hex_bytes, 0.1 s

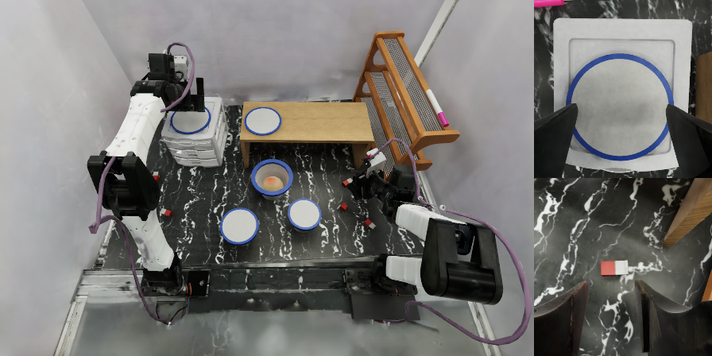R 287 778 439, -39 48 78, 89 -2 46, 47. L -274 614 642, 2 68 73, 100 0 -3, 88. Camera 846, -2 86 51, 100 2 0

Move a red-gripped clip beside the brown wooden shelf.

7887E274C7F46CC7D67C87EE8037FC8007F07FE06F
